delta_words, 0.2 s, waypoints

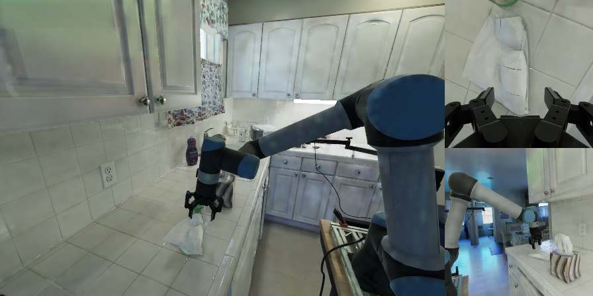R -68 448 563, -15 99 -1, 99 15 4, 68. Camera 551, 1 30 95, 100 -2 0

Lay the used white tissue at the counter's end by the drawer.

R left 4 down 17 near 2 tipleft 3 close 1
